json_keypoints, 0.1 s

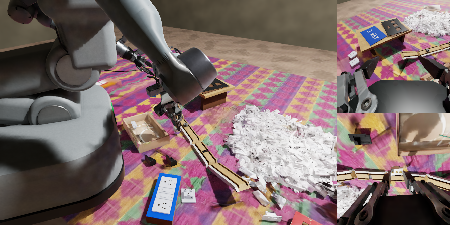R 302 -15 87, 20 3 -98, -15 99 0, 33. L 303 343 218, 78 -20 -60, -26 -96 -3, 101. Camera -5 -793 663, 28 81 -51, 95 -32 0
{"right": {"points": [278.0, -19.3, 204.9, 305.8, -41.6, 87.3, 297.6, 11.1, 87.4]}, "left": {"points": [209.4, 366.6, 290.0, 286.6, 284.6, 216.5, 318.8, 401.6, 220.0]}}

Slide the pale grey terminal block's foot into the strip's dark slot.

{"right": {"points": [305.5, -37.9, 207.7, 331.8, -45.8, 90.5, 329.9, -25.9, 90.4]}}
